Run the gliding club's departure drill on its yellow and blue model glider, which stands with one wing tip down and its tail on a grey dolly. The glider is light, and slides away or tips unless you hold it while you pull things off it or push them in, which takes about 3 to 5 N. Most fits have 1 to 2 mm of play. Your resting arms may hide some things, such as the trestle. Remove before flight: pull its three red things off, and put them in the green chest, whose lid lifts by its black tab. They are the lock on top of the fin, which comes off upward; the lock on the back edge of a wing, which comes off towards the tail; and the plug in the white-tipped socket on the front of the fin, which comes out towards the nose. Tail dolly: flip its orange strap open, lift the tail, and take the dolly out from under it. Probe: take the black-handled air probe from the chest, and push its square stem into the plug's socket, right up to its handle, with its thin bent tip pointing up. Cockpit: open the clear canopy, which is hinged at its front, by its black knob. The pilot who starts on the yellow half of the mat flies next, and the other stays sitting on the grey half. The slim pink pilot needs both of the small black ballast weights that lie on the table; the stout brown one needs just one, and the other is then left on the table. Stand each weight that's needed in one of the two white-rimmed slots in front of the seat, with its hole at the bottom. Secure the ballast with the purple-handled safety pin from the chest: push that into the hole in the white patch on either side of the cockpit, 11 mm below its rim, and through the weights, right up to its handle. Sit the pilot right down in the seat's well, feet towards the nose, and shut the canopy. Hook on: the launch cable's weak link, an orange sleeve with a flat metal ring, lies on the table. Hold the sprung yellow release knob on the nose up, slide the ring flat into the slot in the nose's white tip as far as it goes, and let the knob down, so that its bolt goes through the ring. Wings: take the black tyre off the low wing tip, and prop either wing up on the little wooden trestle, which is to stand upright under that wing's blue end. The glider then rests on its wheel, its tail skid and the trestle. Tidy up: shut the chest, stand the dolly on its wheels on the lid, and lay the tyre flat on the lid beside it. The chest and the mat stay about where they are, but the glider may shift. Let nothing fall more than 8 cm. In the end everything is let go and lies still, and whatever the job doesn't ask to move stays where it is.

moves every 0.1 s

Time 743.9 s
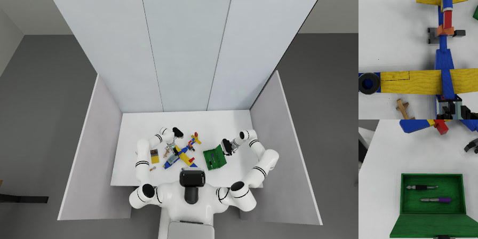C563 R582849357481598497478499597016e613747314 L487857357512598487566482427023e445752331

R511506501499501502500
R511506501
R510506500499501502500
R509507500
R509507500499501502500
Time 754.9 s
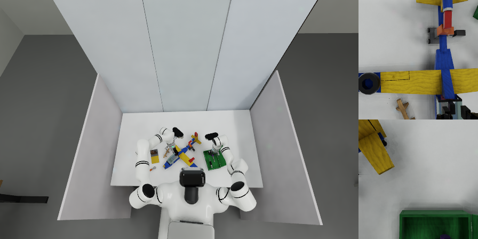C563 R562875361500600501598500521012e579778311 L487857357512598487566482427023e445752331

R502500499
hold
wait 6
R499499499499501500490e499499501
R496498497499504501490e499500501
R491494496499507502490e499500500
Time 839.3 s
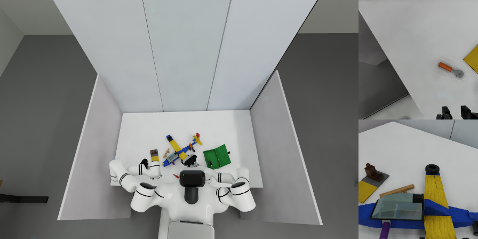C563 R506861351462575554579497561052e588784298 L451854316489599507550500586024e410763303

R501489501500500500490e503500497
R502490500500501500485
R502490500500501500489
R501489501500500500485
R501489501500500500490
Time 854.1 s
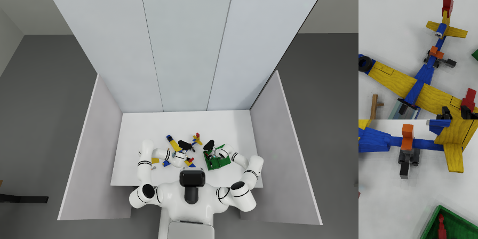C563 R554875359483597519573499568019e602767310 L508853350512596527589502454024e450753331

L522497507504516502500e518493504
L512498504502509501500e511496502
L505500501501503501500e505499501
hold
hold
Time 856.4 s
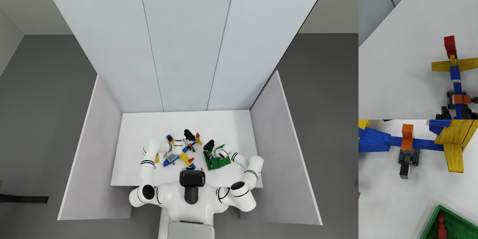C563 R554875359483597519573499568019e602767310 L511858379519591537563517425028e456751332

L508504503500504500516
L509505505500503500512e501516495
L509506505500503499515e500520493
L506508504499501499509
L504508504499500500505
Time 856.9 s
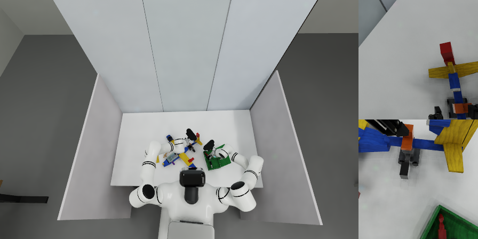C563 R554875359483597519573499568019e602767310 L514861382521591536559518421049e458756330

L505508503
L503505502e498515493
L501502500e495515493
L496502502
L495502505
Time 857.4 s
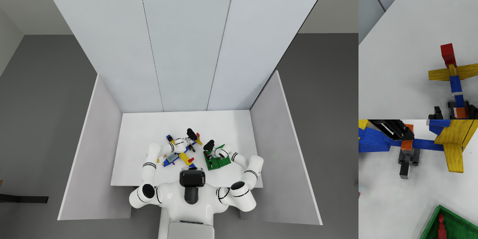C563 R554875359483597519573499568019e602767310 L515863383521591536558518421049e459761328

L495499507
L495498506
L494498508
L492498510
L492499509
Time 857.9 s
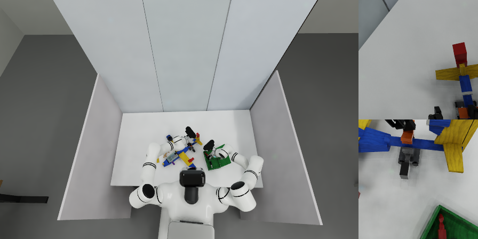C563 R554875359483597519573499568019e602767310 L513862386521591535558517420049e458761328

L493500509
L493499509
L494499507
L497499504
L496498504
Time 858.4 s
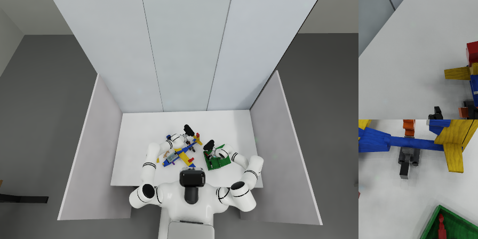C563 R554875359483597519573499568019e602767310 L510862390521591535558517421049e458761329

L495495505
L494493507
L495492506
L497492504
L498493503
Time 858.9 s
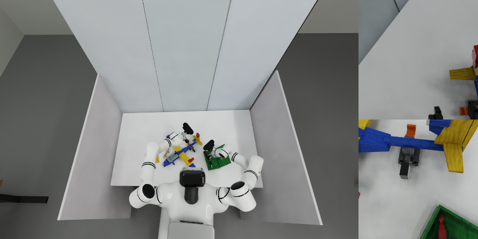C563 R554875359483597519573499568019e602767310 L508859392521591535559517421049e457759329

L499494502
L499494501
L500493501
L500492501
L499493501
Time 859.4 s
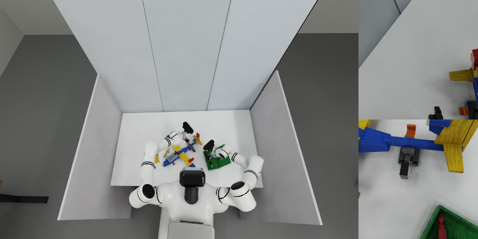C563 R554875359483597519573499568019e602767310 L508856392521591535559517421049e455757330

L499496501
L499498501
hold
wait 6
R500499496499501500500e501500499
R500498486497505501500e504502494
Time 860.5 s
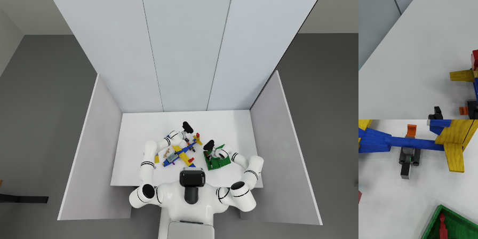C563 R554874358483597518575501566019e603768309 L508855392521591535559517421049e455757330

R501496473494510501500e508505487
R504494464493514501500e511507480
R507490463494516500500e513507476
R512486466495518499500e514506473
R514483473497519499500e513505473
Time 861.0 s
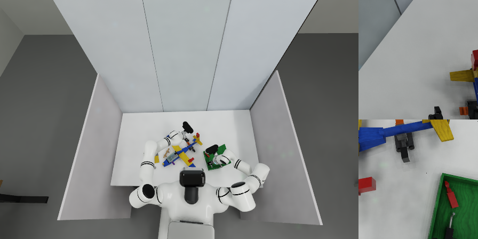C563 R556868342486598514591507541019e608770299 L508855392521591535559517421049e455757330

R516484479499518499500e511504475
R515486485500515499500e509503479
R510491491500509499500e505501487
R505497497500503499500e502501495
hold
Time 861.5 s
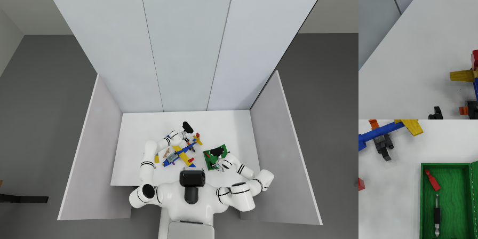C563 R561863337490598515597506524019e611772292 L508855392521591535559517421049e455757330

hold
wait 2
R499503501
R498505503
R496507505
R495509506
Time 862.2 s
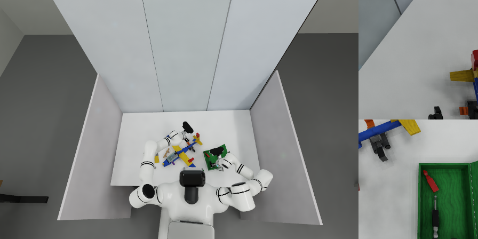C563 R561866338491598515597506523019e610772293 L508855392521591535559517421049e455757330

R495510506
R495510507
R494510507
R494510506
R494509507
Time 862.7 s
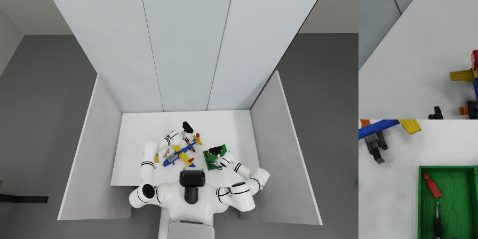C563 R560871341491598515597506523019e607774294 L508855392521591535559517421049e455757330

R495509507
R494509506
R494509505
R494506504
R495506503
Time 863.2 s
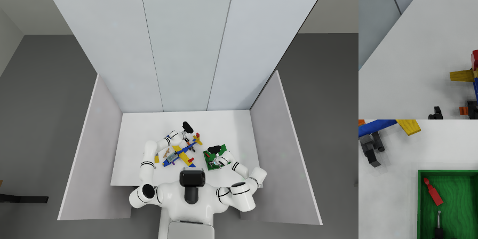C563 R559875344491598516597505523019e604776296 L508855392521591535559517421049e455757330

R495507503
R495507502
R495506502
R496506501
R497506501
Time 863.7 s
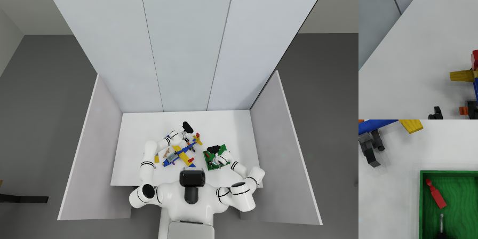C563 R558878345490598515597506523017e603777297 L508855392521591535559517421049e455757330

R497507502
R497507502
R497507502500500501483
R497507502500500501483
R500500500500500500490
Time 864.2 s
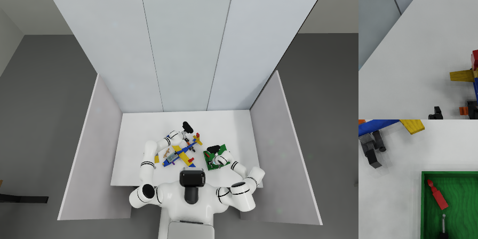C563 R558877345489598515597507523010e602777297 L508855392521591535559517421049e455757330

R500500500500500500490
R500502500500500500490
R497500500
R497500500
R497500500
R498500500
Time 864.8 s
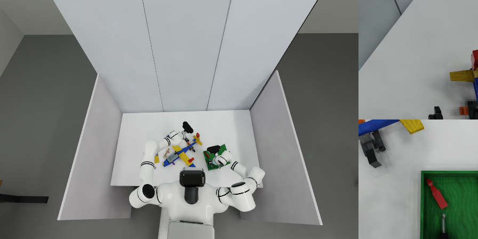C563 R558878345490598515597507523010e602777297 L508855392521591535559517421049e455757330

hold
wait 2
R499499500500500500508
R500498500
R500498500500500500514
R501497500500500500509
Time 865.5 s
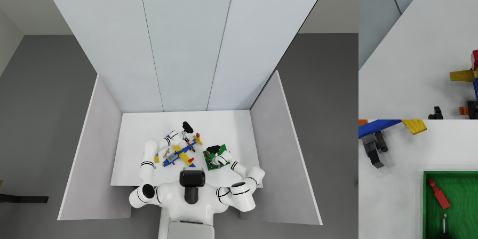C563 R557877345489598515597507524017e603777297 L508855392521591535559517421049e455757330

R502497500500500500510
R503498500
R502500500
R502502500
R501503501
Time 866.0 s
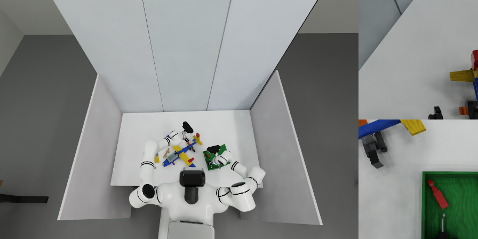C563 R558877345489598515597507524023e603777297 L508855392521591535559517421049e455757330

R499503501
hold
R499501501
R499502501500499500500
R499502501
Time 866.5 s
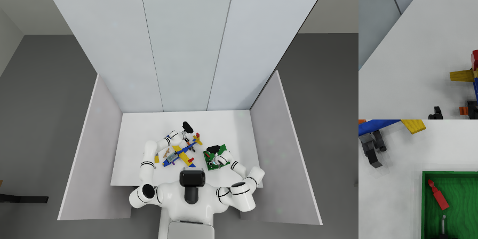C563 R557878345489598515597507524023e602777297 L508855392521591535559517421049e455757330

R498502501
R498502501
R498502500
R499501500
R499501500500499500500
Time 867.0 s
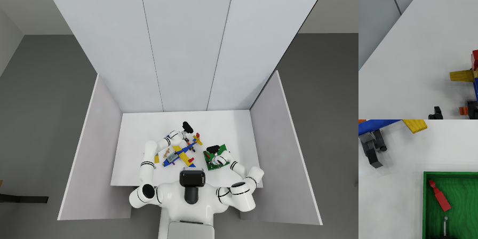C563 R557879345489598515597507524023e601777297 L508855392521591535559517421049e455757330

hold
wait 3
R500500500
R501500501
R501499501501500500477
R501499501501501500477
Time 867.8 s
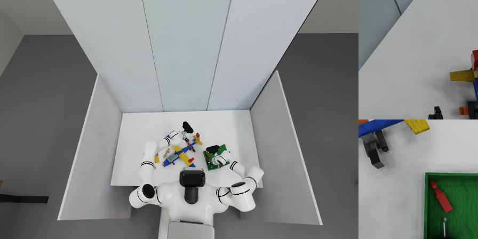C563 R556879346489598515597507525012e601777298 L508855392521591535559517421049e455757330

R502500500500501499487
R503501499500500499490
R502500500500500500490
R501500500500500500490
R501497500
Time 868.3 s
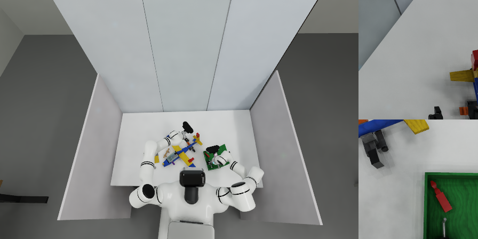C563 R557879346489598515597507525011e602777297 L508855392521591535559517421049e455757330

R501494500
R501491500
R501489501
R502492501
R502495501
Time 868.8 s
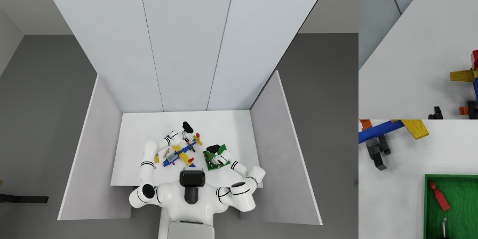C563 R557875345489598515597507525011e603776298 L508855392521591535559517421049e455757330

R501497501
hold
hold
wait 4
R492494501501498501490e500498503
R471479502501491503490e498493514
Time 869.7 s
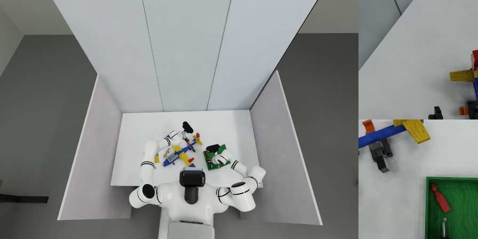C563 R554872346488598516596508527011e603774300 L508855392521591535559517421049e455757330

R446461498501481505490e495486527
R433447489502473506490e492479537
R436442474502469504490e489473540
R452446462501467500490e486470540
R471455458501469497490e485470535
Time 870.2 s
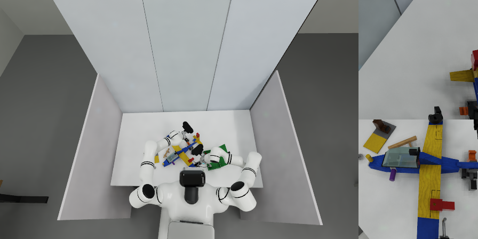C563 R525847333476597507571512570011e599764316 L508855392521591535559517421049e455757330

R488467463501474496490e487474526
R498481476501484497490e492483515
R502494492501494498490e497493506
hold
hold
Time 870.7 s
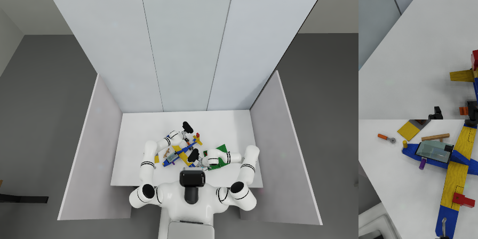C563 R524840325478598504556510582011e595758323 L508855392521591535559517421049e455757330

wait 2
R498502500500499500490e498501501
R492507499499497500490e493503502
R483514498498494501490e486506504
R476520495498491501490e479509504
R472526494498489501490e474511504
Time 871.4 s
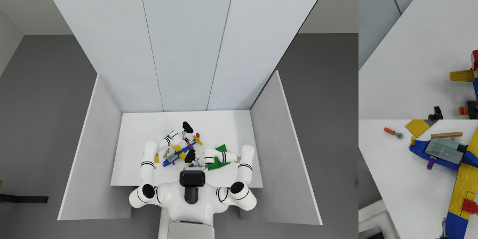C563 R518847325479598500548510587011e589760324 L508855392521591535559517421049e455757330

R469530494498487501490e469512504
R469533494499486500490e466512503
R469535494501485500490e464512501
R471535495502485500490e464511499
R474534497503485500490e465510497
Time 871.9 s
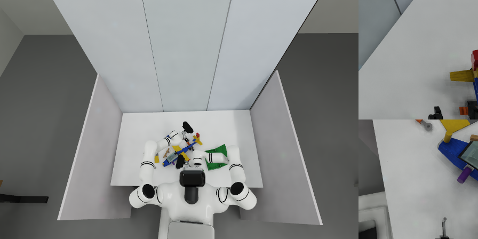C563 R505865324481598496523508597011e573765325 L508855392521591535559517421049e455757330

R478531499504485499490e467509495
R481527499505486499490e470507494
R484521500505488500490e476505494
R488515501504491500490e482504495
R492509501502495500490e488502496
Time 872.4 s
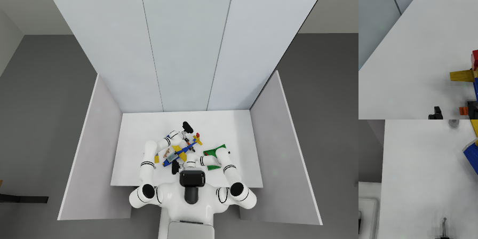C563 R499876326483599501502500600011e561768322 L508855392521591535559517421049e455757330

R495503499e494501498
R497500498
R498500498
R498500498
R498500498
R498500498
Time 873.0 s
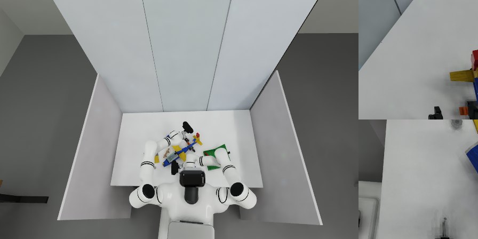C563 R498877325483599501501499600011e559768322 L508855392521591535559517421049e455757330

hold
hold
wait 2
R500502500
R499504500
R499506500
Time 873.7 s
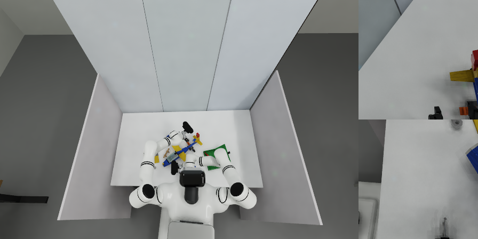C563 R497878326483599501501499600011e559769322 L508855392521591535559517421049e455757330

R499508499
R500506498
R500505497
R501505498e501508493
R501504498e501508493
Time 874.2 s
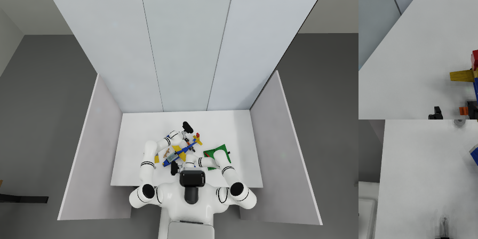C563 R497880326483598501501499600011e558771320 L508855392521591535559517421049e455757330

R501503498
R501501499500500499514
R501501500500500500514
R501501500500500500511
hold
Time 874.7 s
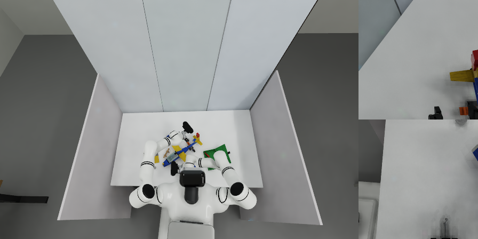C563 R497881325483598501501500600023e558772319 L508855392521591535559517421049e455757330

hold
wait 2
R501498500500500500509
R501496500500500500509
R502493501500500500519
R502491502500500500515
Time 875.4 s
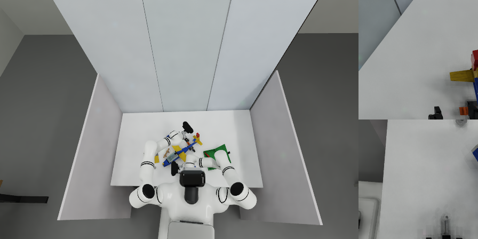C563 R497879325483599500501500600040e559771320 L508855392521591535559517421049e455757330

R501491502500500500522
R501491502500500500515
R501494501500500500512
R501496501500500500505
R500498501
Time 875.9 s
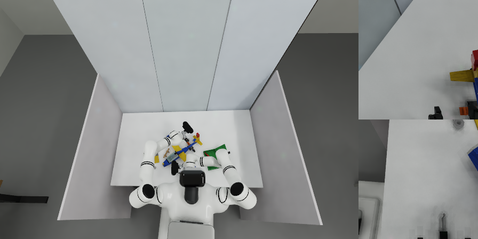C563 R498876325483599500500500600060e561770321 L508855392521591535559517421049e455757330

hold
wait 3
R496497499501502500500e499501499
R486489496501505502500e499504496
R473479493502509505500e499508493
R465472496503514508500e498511490
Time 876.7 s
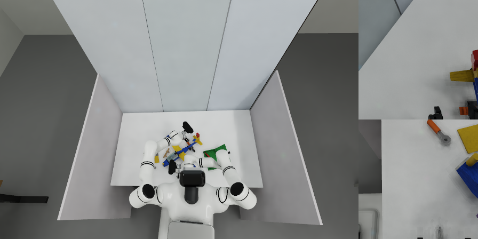C563 R491870325479598505513498599060e560771320 L508855392521591535559517421049e455757330

R465467503504515510500e499511489
R471468508504515509500e499510490
R482478507503510506500e498507493
R492491501501504503500e499503497
R499499498
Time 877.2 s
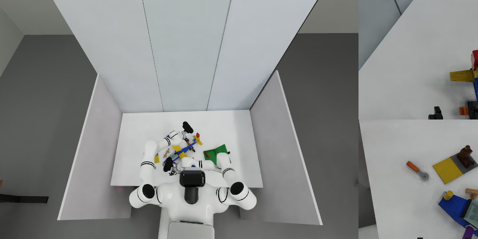C563 R480859328470594514531496595060e560775316 L508855392521591535559517421049e455757330

hold
hold
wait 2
R500501503501501501500e502502499
R503502511502505503500e509506495
R508504520503511506500e519511490
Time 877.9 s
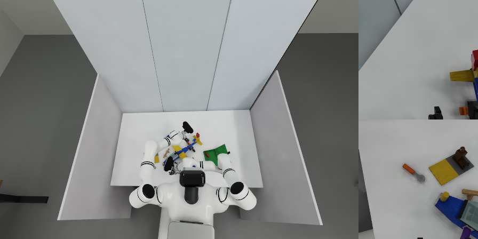C563 R481859331467593518537495593060e563777314 L508855392521591535559517421049e455757330

R515505528504516508500e527516483
R522506531504519510500e533519476
R529505531505521511500e536519470
R536505528506521510500e536517465
R538504521505519509500e532515461
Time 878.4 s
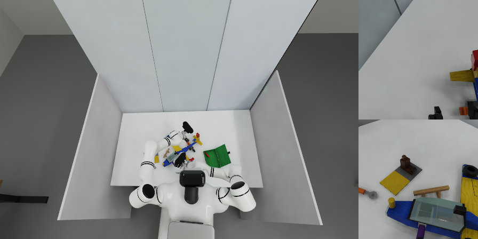C563 R493860346461583539567497574060e578785301 L508855392521591535559517421049e455757330

R539503515505517507500e528512460
R535502510504515506500e523508464
R527500504503511504500e517504471
R517500501502506502500e510502482
R507500500e505501492
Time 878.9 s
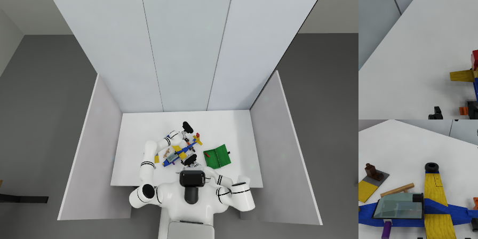C563 R506861349463577552581499559060e587788287 L508855392521591535559517421049e455757330

hold
hold
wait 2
R499502502
R498504503
R497506504
